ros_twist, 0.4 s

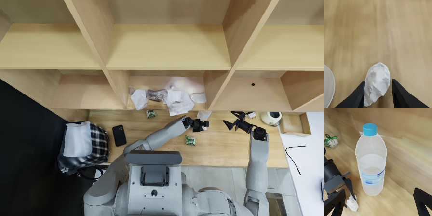R 500 -460 247, 67 67 -34, 71 -70 1, 89. L 487 -331 31, 1 -71 -70, -99 7 -8, 33. Camera 76 -32 1280, 42 3 -91, 3 -100 -1

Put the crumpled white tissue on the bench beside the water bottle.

right_twist: {linear: {x: 0.000, y: 0.000, z: 0.000}, angular: {x: 0.00, y: 0.00, z: 0.00}}
right_gripper: {position: 0.090}
left_twist: {linear: {x: -0.001, y: -0.002, z: 0.002}, angular: {x: 0.00, y: 0.00, z: 0.00}}
left_gripper: {position: 0.009}
